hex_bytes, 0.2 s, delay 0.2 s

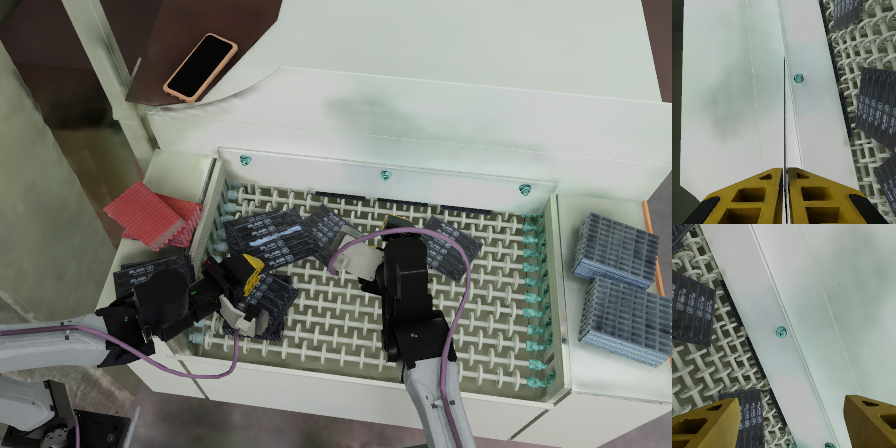R 75 828 473, -14 42 90, 40 -81 44, 54. L -134 883 448, 74 20 64, -13 98 -16, 2. Camera 1213, 0 86 52, 100 0 0

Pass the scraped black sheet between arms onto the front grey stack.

95B74E75368D9466156DA7C88237D182B9AB836FFF
